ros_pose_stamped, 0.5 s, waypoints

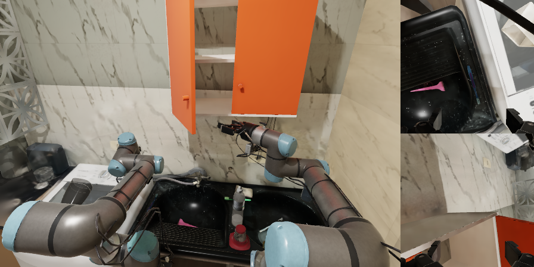R 362 24 640, 66 76 -2, -75 65 12, 88. L 346 456 295, 32 2 -95, 31 94 12, 88. Camera -545 1 996, 90 14 -41, 15 -99 0
right_pose: {position: {x: 0.3617, y: 0.0238, z: 0.6403}, orientation: {x: -0.257, y: 0.665, z: 0.329, w: 0.620}}
right_gripper: {position: 0.0876}
left_pose: {position: {x: 0.3459, y: 0.4564, z: 0.2950}, orientation: {x: 0.167, y: 0.972, z: 0.036, w: 0.159}}
left_gripper: {position: 0.0876}

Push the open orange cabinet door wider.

right_pose: {position: {x: 0.3239, y: 0.1039, z: 0.7175}, orientation: {x: -0.325, y: 0.525, z: 0.422, w: 0.664}}
left_pose: {position: {x: 0.3387, y: 0.4812, z: 0.2844}, orientation: {x: 0.215, y: 0.966, z: 0.042, w: 0.137}}
